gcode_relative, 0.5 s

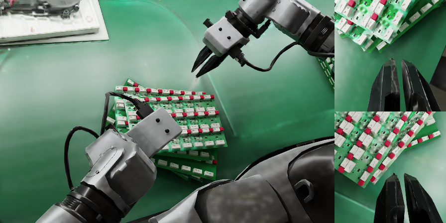R 289 -53 83, -25 50 -83, 90 44 -1, 7. L 150 128 77, 18 -44 -88, -92 -39 0, 7. Camera -30 373 724, 33 -44 -84, -33 -88 33

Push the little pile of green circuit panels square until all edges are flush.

T1 G91 G1 X5.7 Y1.6 Z-21.6 A-4.6 B-2.2 C1.0 S6.1
T2 G91 G1 X-9.8 Y-16.0 Z-18.9 A3.2 B1.2 C-1.3 S6.3
